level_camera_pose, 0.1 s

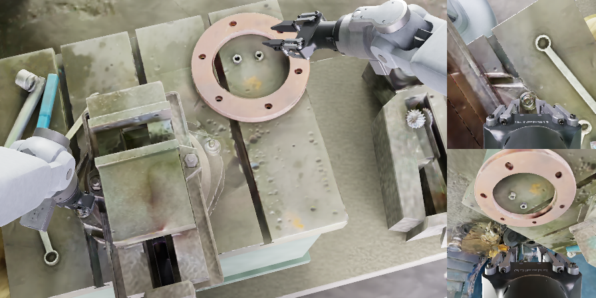R 95 1021 594, -68 64 36, -47 0 -88, 35. L -289 1165 277, -1 100 0, -96 -1 29, 30. Camera 1199, 0 94 33, 100 0 0
R524755399432564536453500412035 L428791319499600500404499529030

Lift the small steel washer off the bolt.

R524755399432564536453500412037 L428791319499600500404499528024
